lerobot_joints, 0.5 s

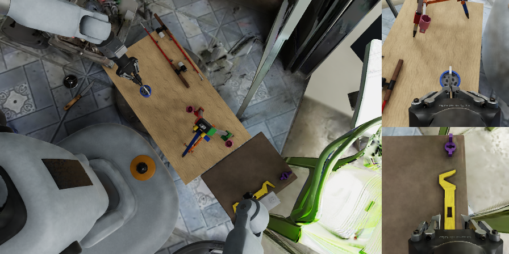R joints -20 32 -52 85 106 -34 35, 465 -344 205, 25 0 -97, -1 -100 0, 38. L joints -13 -18 92 -95 -38 3 35, 366 271 276, 10 -49 -86, -98 -19 0, 5. Camera 279 -181 1424, 13 17 -98, 81 -58 0
{"right_j1.pos": -19.9, "right_j2.pos": 32.2, "right_j3.pos": -51.7, "right_j4.pos": 85.5, "right_j5.pos": 105.8, "right_j6.pos": -34.4, "right_j7.pos": 34.7, "right_grip.pos": 38, "left_j1.pos": -13.2, "left_j2.pos": -17.9, "left_j3.pos": 91.9, "left_j4.pos": -95.2, "left_j5.pos": -38.0, "left_j6.pos": 3.2, "left_j7.pos": 34.6, "left_grip.pos": 4}

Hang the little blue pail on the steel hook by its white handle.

{"right_j1.pos": -19.9, "right_j2.pos": 32.2, "right_j3.pos": -51.7, "right_j4.pos": 85.5, "right_j5.pos": 105.8, "right_j6.pos": -34.4, "right_j7.pos": 34.7, "right_grip.pos": 40, "left_j1.pos": -11.0, "left_j2.pos": -21.4, "left_j3.pos": 86.3, "left_j4.pos": -100.9, "left_j5.pos": -43.1, "left_j6.pos": 14.2, "left_j7.pos": 28.4, "left_grip.pos": 0}
